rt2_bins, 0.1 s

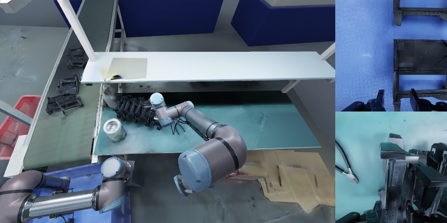R 421 26 146, 32 -4 -95, 11 99 0, 42. L -194 804 -376, 14 3 -99, -22 98 0, 45. Camera -127 -23 1032, 53 -1 -85, 3 -100 2

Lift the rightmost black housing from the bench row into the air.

0 128 128 127 128 128 128 133 129 127 133 128 128 128 123
